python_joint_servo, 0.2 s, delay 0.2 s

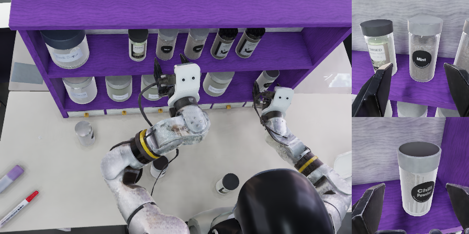R joints -31 -54 40 2 61 -5 -38, 413 -223 115, 97 -16 -19, -16 -99 0, 65. L joints -67 36 -28 -23 -85 42 89, 387 94 302, 98 17 -6, 17 -98 -1, 54. Camera 13 201 859, 38 -17 -91, -12 -98 13
right.servo_j([-0.543, -0.945, 0.698, 0.039, 1.069, -0.084, -0.668])
right.gripper.move(0.065)
left.servo_j([-1.173, 0.620, -0.490, -0.397, -1.477, 0.732, 1.545])
left.gripper.move(0.054)

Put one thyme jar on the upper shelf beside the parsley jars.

right.servo_j([-0.367, -1.042, 0.701, -0.212, 1.011, -0.166, -0.774])
left.servo_j([-0.962, 0.869, -0.276, -0.609, -1.706, 0.769, 1.439])
left.gripper.move(0.055)
